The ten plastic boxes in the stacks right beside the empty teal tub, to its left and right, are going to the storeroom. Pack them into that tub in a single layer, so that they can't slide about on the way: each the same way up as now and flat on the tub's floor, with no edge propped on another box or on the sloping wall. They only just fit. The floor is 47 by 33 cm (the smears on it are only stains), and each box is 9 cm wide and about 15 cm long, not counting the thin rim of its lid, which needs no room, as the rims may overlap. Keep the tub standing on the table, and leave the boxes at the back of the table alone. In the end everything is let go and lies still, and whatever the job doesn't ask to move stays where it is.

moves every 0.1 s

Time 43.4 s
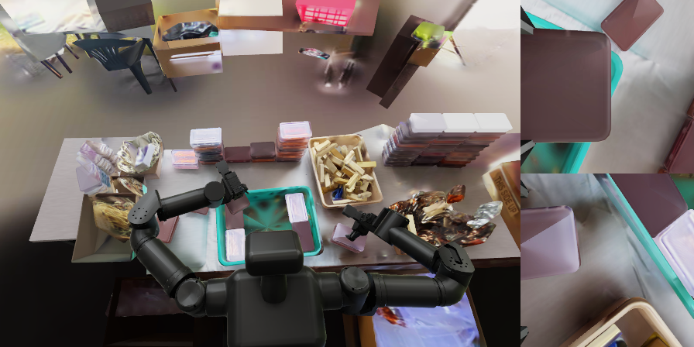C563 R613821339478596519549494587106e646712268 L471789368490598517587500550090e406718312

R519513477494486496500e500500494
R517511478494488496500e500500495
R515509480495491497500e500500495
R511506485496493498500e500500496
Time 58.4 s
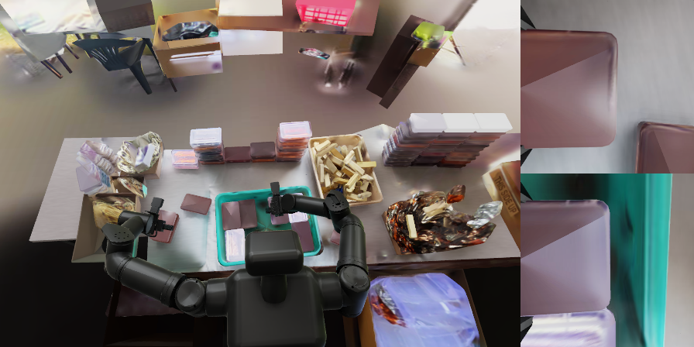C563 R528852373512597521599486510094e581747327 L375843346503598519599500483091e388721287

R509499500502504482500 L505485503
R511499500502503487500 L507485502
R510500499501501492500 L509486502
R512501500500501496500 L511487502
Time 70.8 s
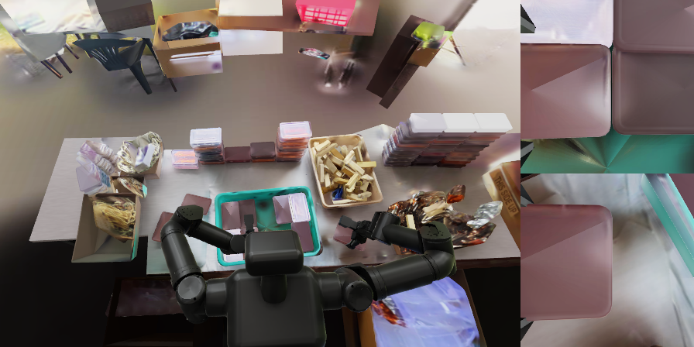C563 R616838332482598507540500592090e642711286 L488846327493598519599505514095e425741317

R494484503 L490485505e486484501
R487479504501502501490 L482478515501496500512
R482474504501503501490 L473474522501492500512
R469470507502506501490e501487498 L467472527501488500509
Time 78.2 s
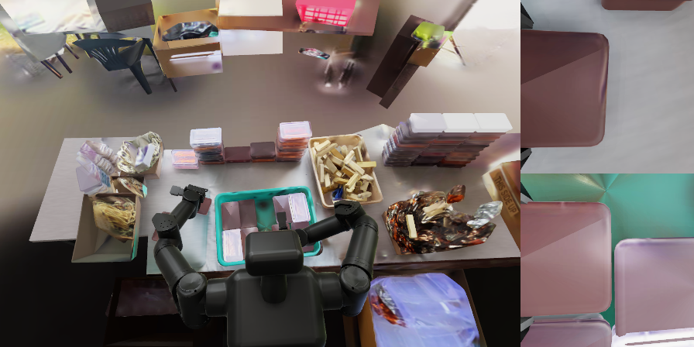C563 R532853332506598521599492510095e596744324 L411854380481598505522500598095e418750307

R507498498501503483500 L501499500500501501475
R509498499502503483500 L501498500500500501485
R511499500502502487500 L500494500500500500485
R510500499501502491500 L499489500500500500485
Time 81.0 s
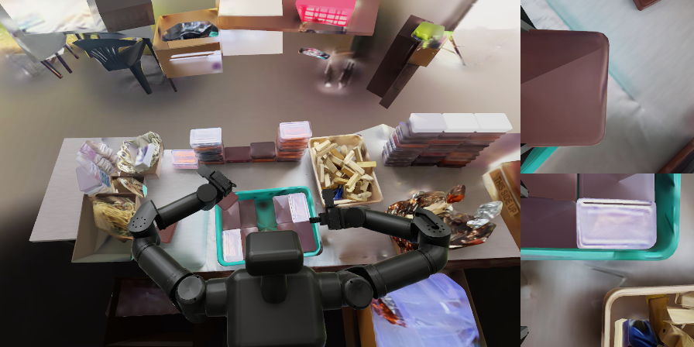C563 R578809347497596527599499512106e639709294 L456799372486598512566501575091e404729307

R507467507 L548467496502517500490e513473521
R503470506 L542467498502516501490
R501482503 L524479501501509501490
R500493503 L509492501501503500490
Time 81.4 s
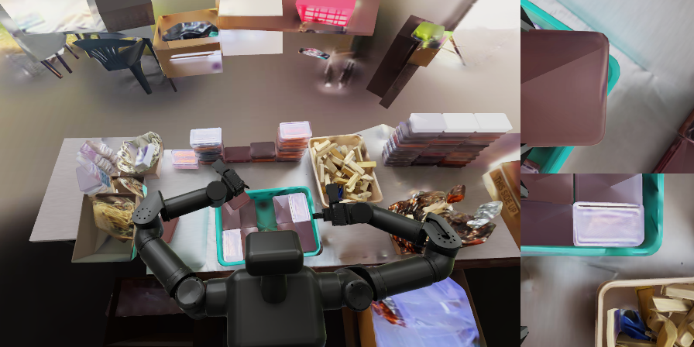C563 R580800349497596528599500512106e641708289 L469790371488598515578500563091e408723313

L500498501
L500498501
L500498502
L500498502
L500499501
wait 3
L508510503500503500490e507504505
L530537505500511501490e524514514
L557571500500522501490e545528523
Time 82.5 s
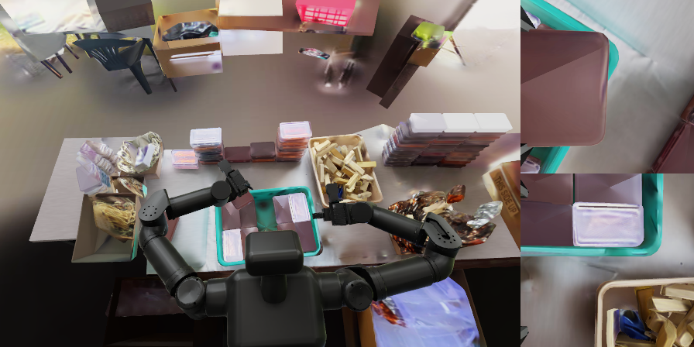C563 R579800349497596528599500512106e641708289 L477799375489598519584498554091e414726316

L578595486498530501490e562539524
L581598472497532501490e569542518
L572583464497529501490e563536509
L547554469497519501490e543524503
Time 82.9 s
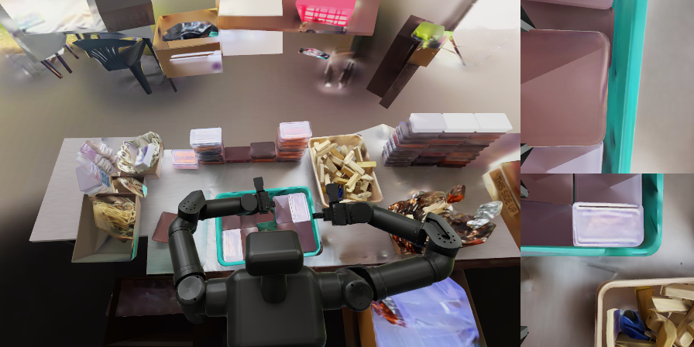C563 R579800349497596528599500512106e641708289 L506831367497598521599499517091e436738323

L520525483498508501490e520511500
L504507496
L500502499
L500502498
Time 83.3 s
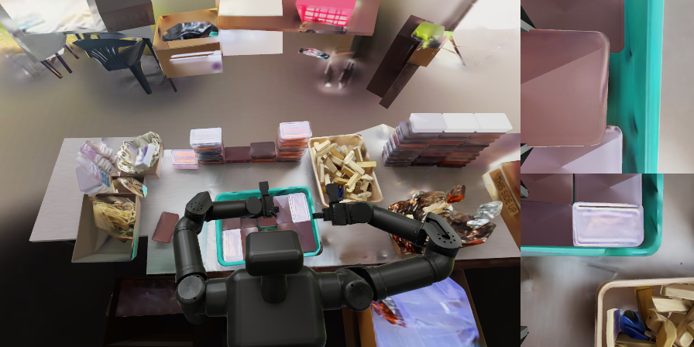C563 R579800349497596528599500512106e641708289 L509835364497598520599500513091e441741323

L500502498
L500501498
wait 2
L500504502
L500506505
L499507507
L499507507
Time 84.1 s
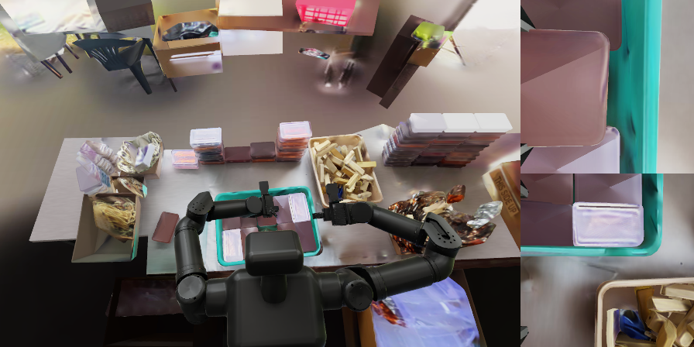C563 R579800349497596528599500512106e641708289 L509837366498598520599500512091e442741323

L499508507
L499508507
L499507507
L499507507e504507497
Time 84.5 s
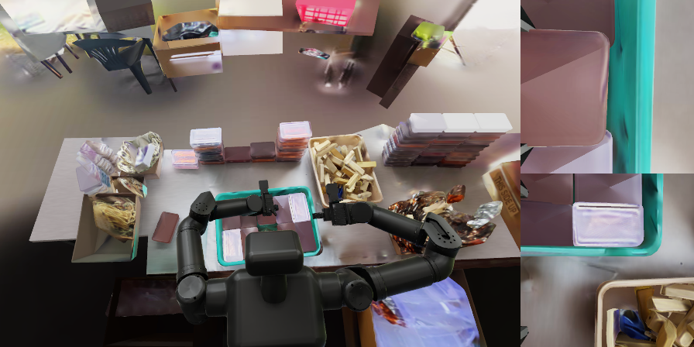C563 R579800349497596528599500512106e641708289 L509840369497598520599500512091e444742323

L499507507e504508497
L499507506
L500508504
L500509503
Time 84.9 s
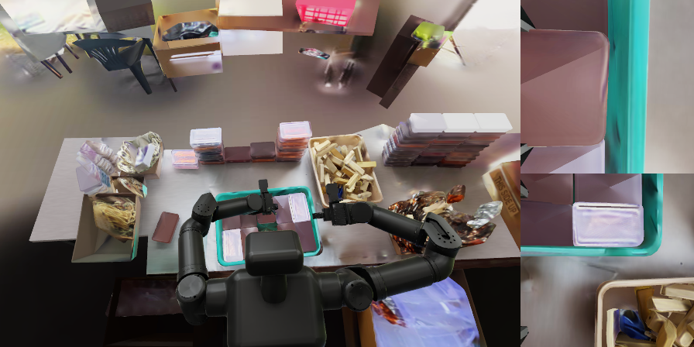C563 R579800349497596528599500512106e641708289 L508843371498598520599500513091e446745322

L500510500
L500510500
L500509500
L499506500
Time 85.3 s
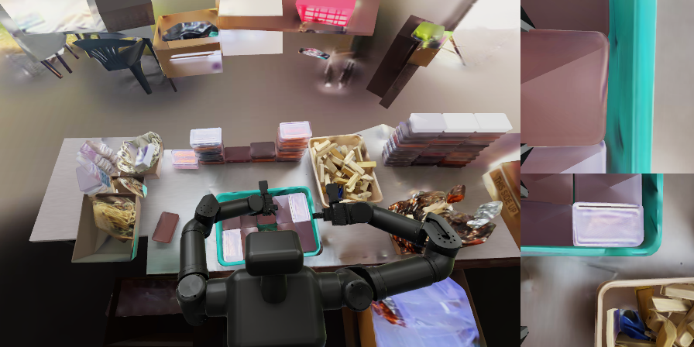C563 R579800349497596528599500512106e641708289 L508847371497598520599500513091e448746322

L501504500500500497490e496508495
L504504501501501494490e493508494
L502506500500500492490
L499506500501501492490
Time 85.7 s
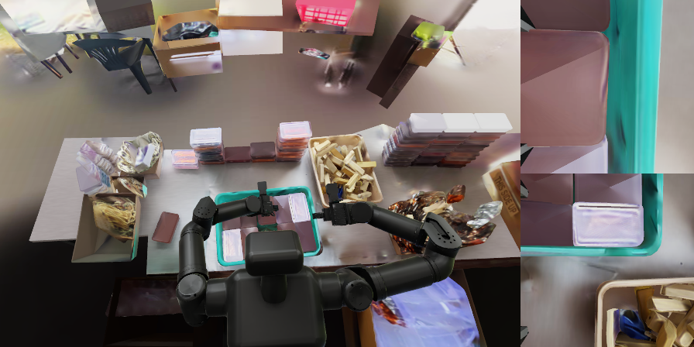C563 R579800349497596528599500512106e641708289 L510849371506598521599491511091e446749320

L498504500501501493490
L498504500500501495490
L497502500500500497490
L495501501
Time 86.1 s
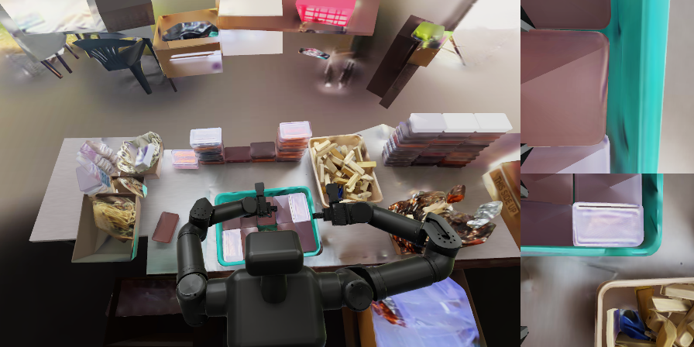C563 R579800349497596528599500512106e641708289 L509850371513597521598485509091e443749319

L495501501
L497500501501500499490
L498501500500499502490
L497503500499498506490
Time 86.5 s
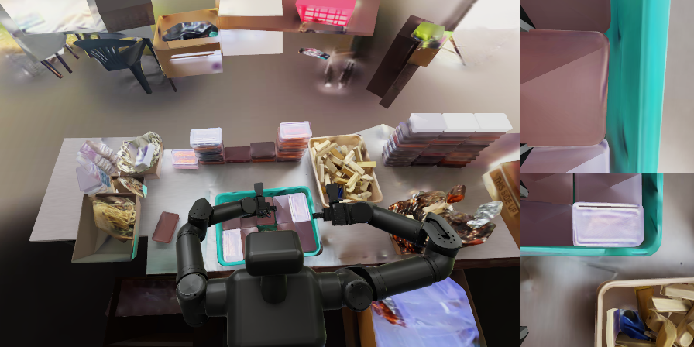C563 R579800349497596528599500512106e641708289 L508850371511597521599487510091e443749319

L498504501499498507490
L498504501499499507490
L498504500499499507490e512507498
L498504500500498507490e513507497
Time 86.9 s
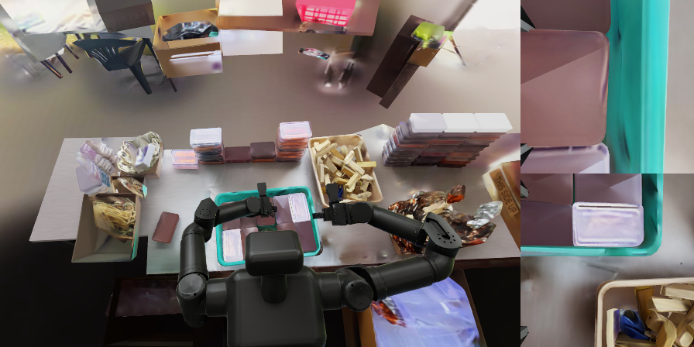C563 R579800349497596528599500512106e641708289 L508852371501598520599497511091e448750319

L498504500500498505490
L499504500
L500503501
L500502500
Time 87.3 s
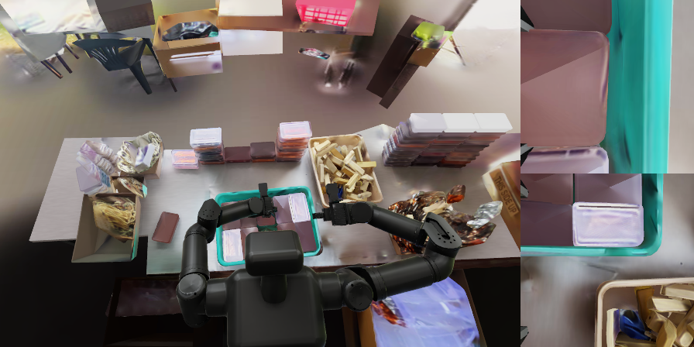C563 R579800349497596528599500512106e641708289 L508853371497598520599500512091e451751319

hold
hold
hold
hold
L500500500500499500514
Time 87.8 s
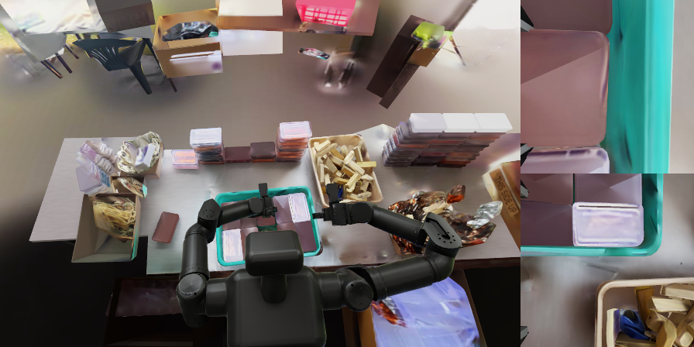C563 R579800349497596528599500512106e641708289 L508853371497598520599500513091e451751319

L501500500
hold
L498501500499500500493
L498499500499500500493
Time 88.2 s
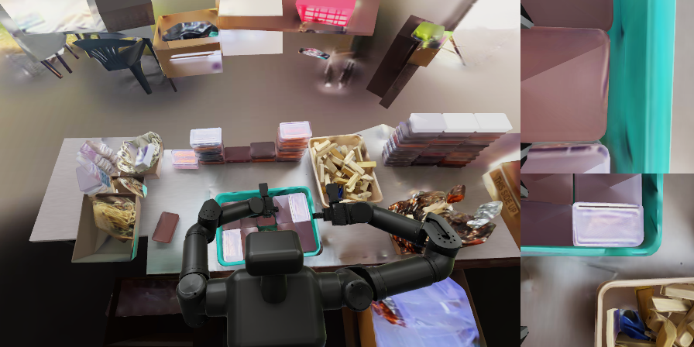C563 R579800349497596528599500512106e641708289 L508853371498598520599500513095e451751319

L498496501500500500495
L500489501
L500483502
L494470501500500500514
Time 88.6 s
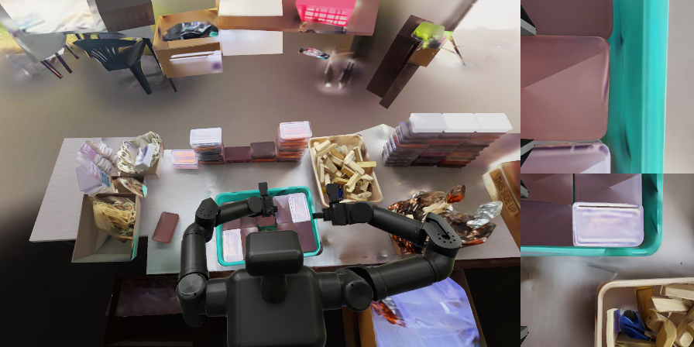C563 R579800349497596528599500512106e641708289 L507848370497598519599501512094e447750319

L489459500500500500514
L476456499501501499511
L465459497e449484494
L456464495501501499500e447483489
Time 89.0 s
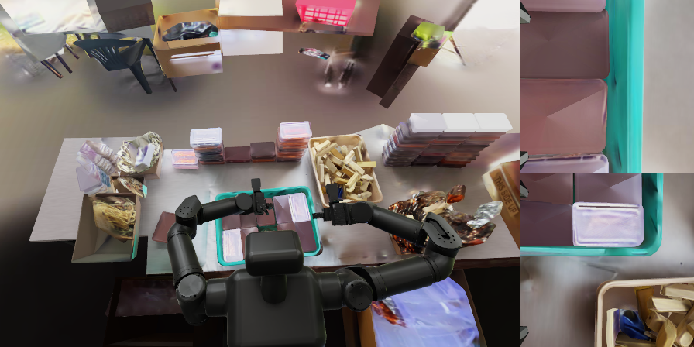C563 R579800349497596528599500512106e641708289 L497833368497598519599501511106e431743319

L456466494501502499500
L454467493500503500500
L453466493500503500500
L457469495501502500500
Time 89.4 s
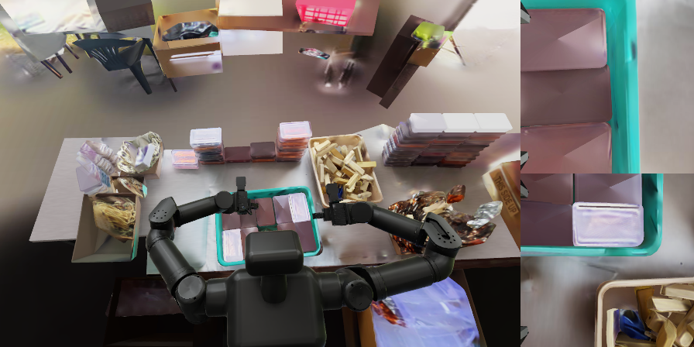C563 R579800349497596528599500512106e641708289 L479821364498598519600501507106e413735313

L461472495501502499500
L479483498
L493492501
L502497500
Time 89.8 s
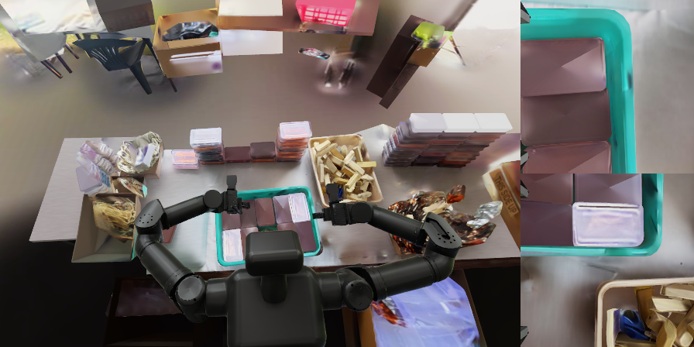C563 R579800349497596528599500512106e641708289 L471816363499598520600500506106e406731308

L502498500
L502498501
L502498501
hold
hold
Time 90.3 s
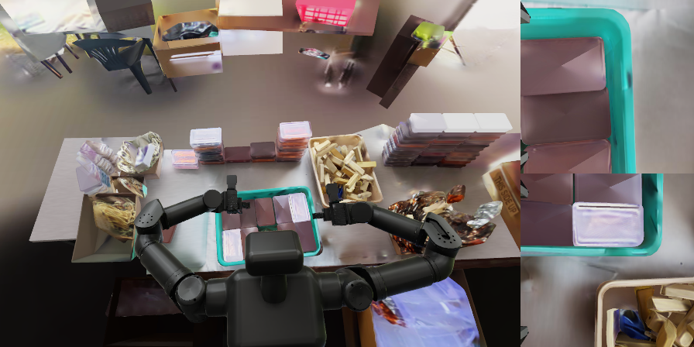C563 R579800349497596528599500512106e641708289 L471815363499598520600500506106e406731308

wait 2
L498501501e499500500
L492504505502500500500e497499498
L482507511504500500500e494497495
L470511516506500500500e490495492
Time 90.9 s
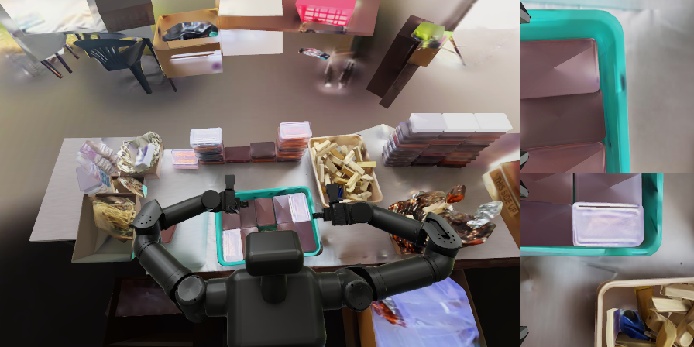C563 R579800349497596528599500512106e641708289 L468817366501597524600498504106e404730307

L460513519507500500500e487493489
L451514518506501501500e485492487
L443515516506502502500e484492485
L436515514506502502500e483491482
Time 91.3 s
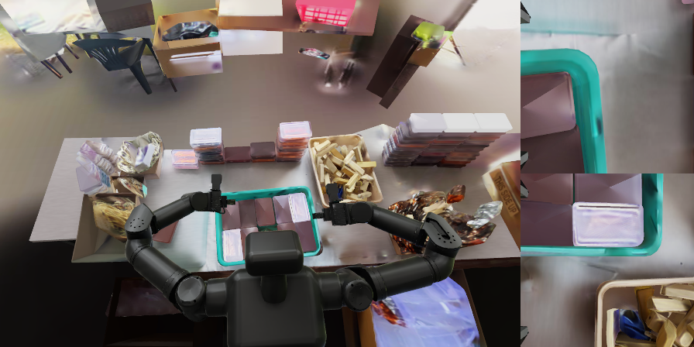C563 R579800349497596528599500512106e641708289 L450822373502594533600497500106e399727302

L430516507505503502500e482490480
L425516501503504503500e482490478
L422515492501504503500e482491477
L420514484500504503500e483491475
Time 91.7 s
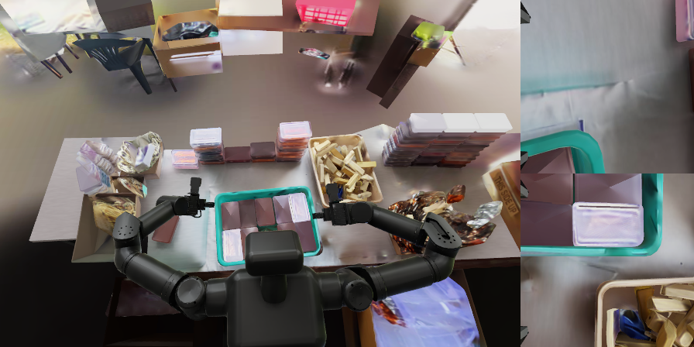C563 R579800349497596528599500512106e641708289 L422828372504593537600499492106e392723293

L420514476497504503500e484491475
L423513468495504503500e486492476
L428510464494503503500e488493476
L434509459493502502500e489494476
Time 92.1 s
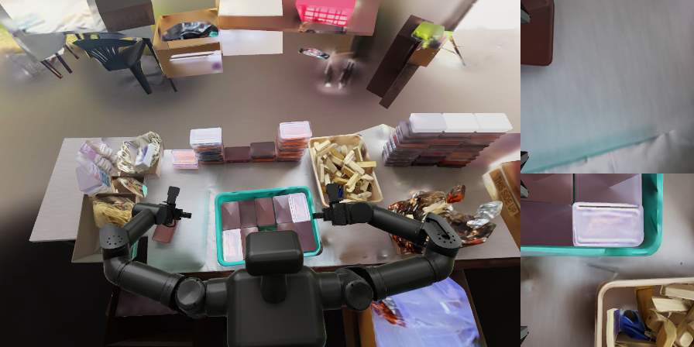C563 R579800349497596528599500512106e641708289 L395833359504595530599501484106e387720284

L442507459493501501500e491495479
L450506460493500501500e493496481
L459504466494500501500e494497484
L470503474496500501500e496498488
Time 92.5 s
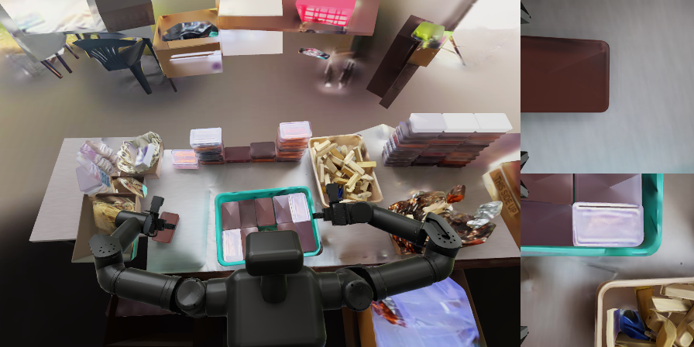C563 R579800349497596528599500512106e641708289 L378836344504598521598500482106e384719278

L482501483e498498493
L492500492e499499497
L497499499
hold
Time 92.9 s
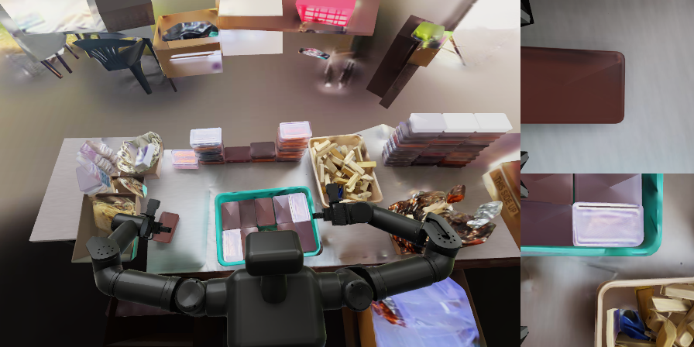C563 R579800349497596528599500512106e641708289 L375836341504598520598500483106e384719276

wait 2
L499505503
L500509506
L501512506
L501513505498501500500
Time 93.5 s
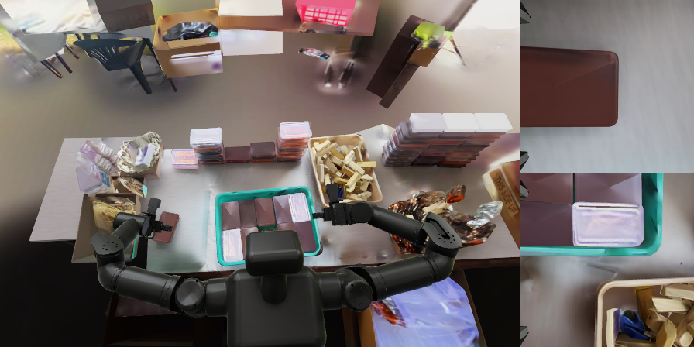C563 R579800349497596528599500512106e641708289 L374838344504598521598500483106e385720280

L501513504
L502513506
L501513505
L501514504
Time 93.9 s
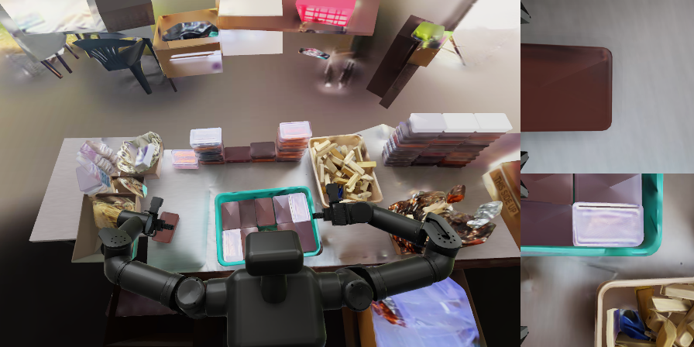C563 R579800349497596528599500512106e641708289 L375843347504598520598500482106e388723285

L501514503
L501514502
L500515501
L500515500
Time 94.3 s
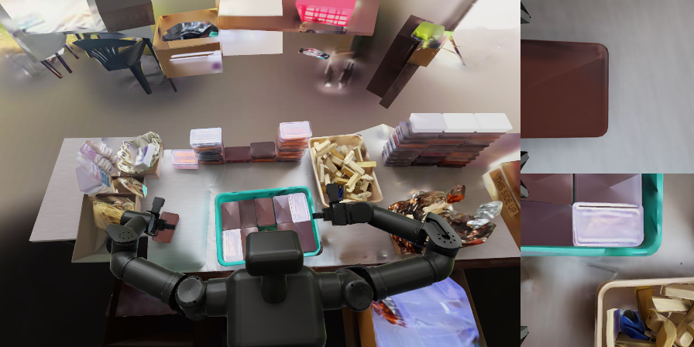C563 R579800349497596528599500512106e641708289 L375848348504598520598500482106e390726288

L501514499
L501513499
L501511499
L500509498
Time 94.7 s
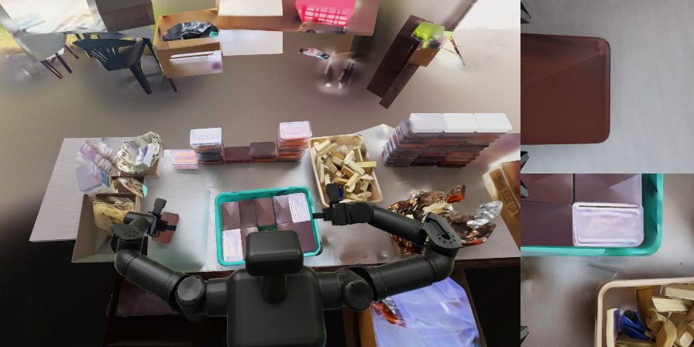C563 R579800349497596528599500512106e641708289 L375852348504598519598500482106e392729290

L500504499500500500468
L500501499500500500468
L501499500500500500476
L500499500500500500486
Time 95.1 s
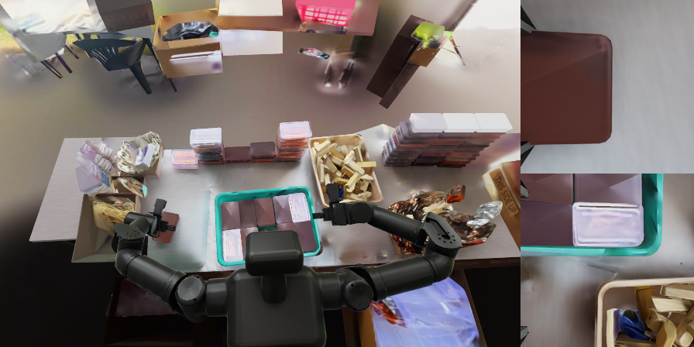C563 R579800349497596528599500512106e641708289 L375853348504598519598500482090e392729290

L503493499500500500485
L506488499500500500485
L520480498
L532474498501498500490
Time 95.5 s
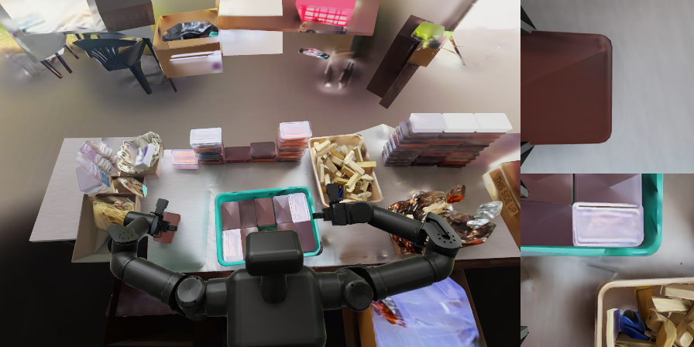C563 R579800349497596528599500512106e641708289 L380848346503598518598501482090e389725287

L543468498501497499490
L546466498
L548466498502498499490
L548466497502497499490
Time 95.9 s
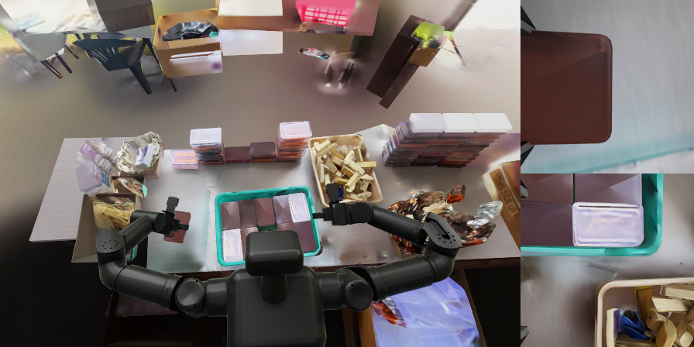C563 R579800349497596528599500512106e641708289 L398836344502598519599501487090e385719280

L548466496501497499490
L548467497
L548467497501498499490
L547467496
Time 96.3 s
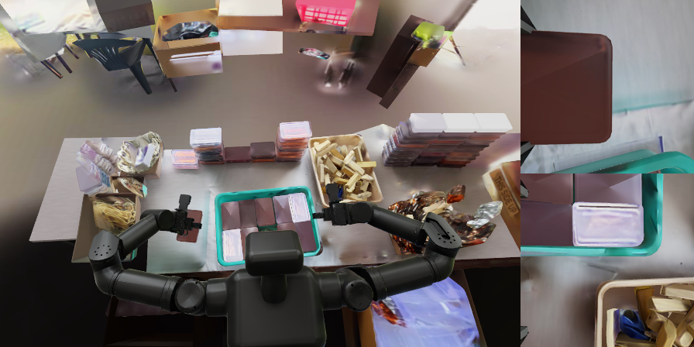C563 R579800349497596528599500512106e641708289 L417823342502598519600500491090e384716277

L547467496501498500490
L548467497501497500490
L545471497
L540474497501499499490
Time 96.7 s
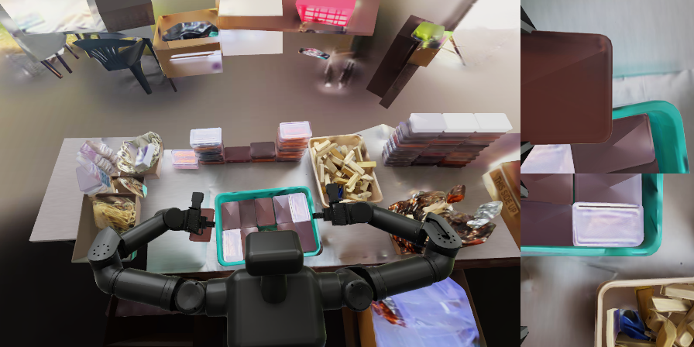C563 R579800349497596528599500512106e641708289 L435811340501598519600500495090e384715279

L523484499
L509494501
hold
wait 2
L503501502e502501504
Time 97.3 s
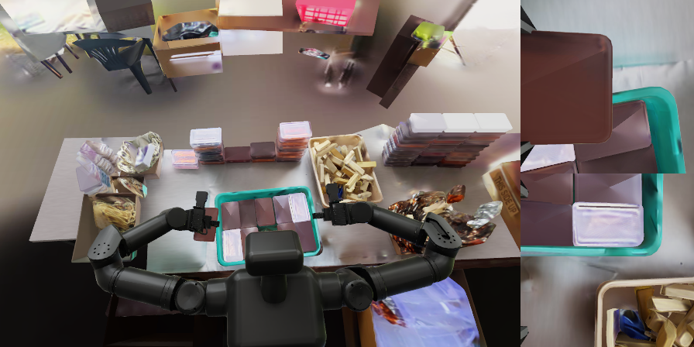C563 R579800349497596528599500512106e641708289 L439809340501598520600500495090e385715281

L510506507501500501490e505503514
L521514511501499502490e511507527
L534522513500499502490e519512539
L546529511500499502490e527518546
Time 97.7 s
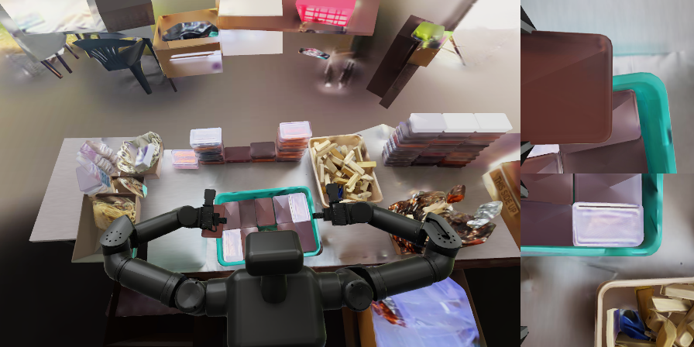C563 R579800349497596528599500512106e641708289 L448814346498597522600502498090e391718291

L557534508500498502490e535525549
L568537500500498501490e544531549
L576538491499498500490e551536545
L580536481499497499490e557539538
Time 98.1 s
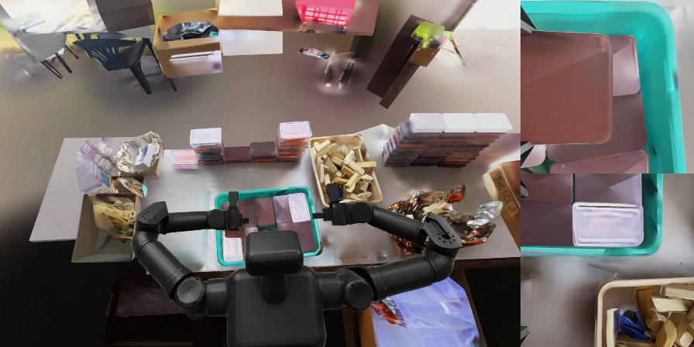C563 R579800349497596528599500512106e641708289 L475827348495597524600504504090e407729309

L581533472498496498490e560540530
L579528465497496498490e560539521
L572521462497496498490e556536513
L561515463497497497490e548529506
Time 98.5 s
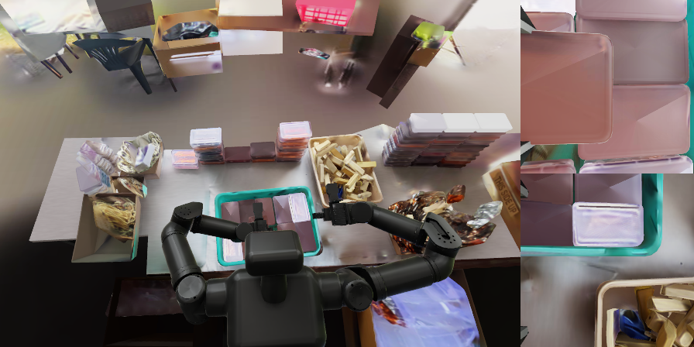C563 R579800349497596528599500512106e641708289 L504836337496598522599501511090e429743318

L546509470497498497490e537521502
L527506480e523513500
L511503491e511506499
L502502497
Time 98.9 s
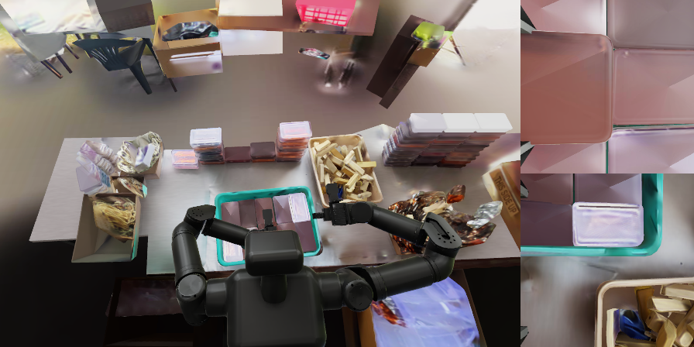C563 R579800349497596528599500512106e641708289 L513838330498598520599499512090e437748319

hold
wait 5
L501504500
L501508500
L501508499
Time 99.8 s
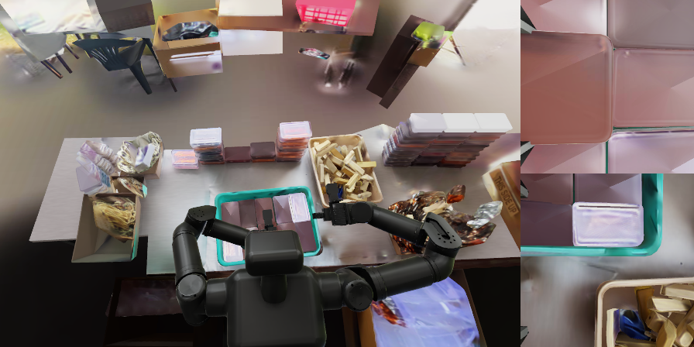C563 R579800349497596528599500512106e641708289 L513840331498598520599500513090e438749318

L500508499
L500509500
L500510499
L501510499
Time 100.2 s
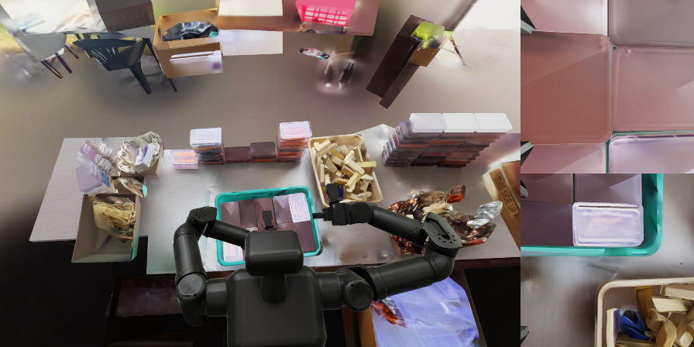C563 R579800349497596528599500512106e641708289 L513844331498598520599500513090e439750318

L501510499
L501509499
L500507499
L503506499500500497490
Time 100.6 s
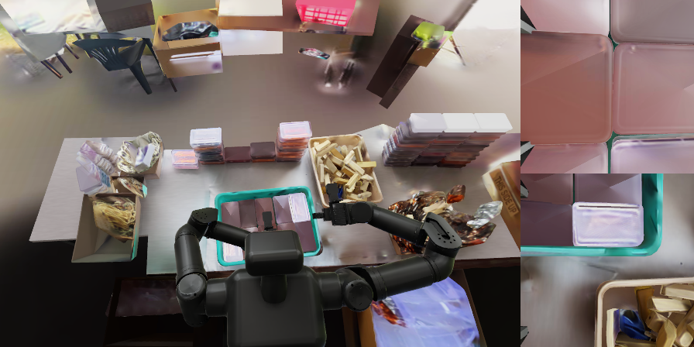C563 R579800349497596528599500512106e641708289 L514847331498598520599499513090e439751317

L504505500501501494490
L502505500501501493490
L499505499500501493490e484506491
L499503498500501495490e488506492
